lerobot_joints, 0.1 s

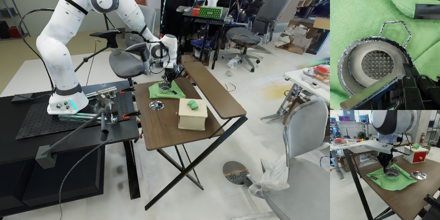R joints 27 43 -14 -106 15 147 73, 614 149 37, -1 0 -100, 93 37 -1, 3. Camera 352 -908 733, 16 74 -66, 98 -21 0
{"j1.pos": 27.1, "j2.pos": 42.6, "j3.pos": -13.9, "j4.pos": -106.1, "j5.pos": 14.6, "j6.pos": 146.7, "j7.pos": 72.7, "grip.pos": 4}

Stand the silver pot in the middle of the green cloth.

{"j1.pos": 27.1, "j2.pos": 42.5, "j3.pos": -13.9, "j4.pos": -106.1, "j5.pos": 14.6, "j6.pos": 146.6, "j7.pos": 72.7, "grip.pos": 4}
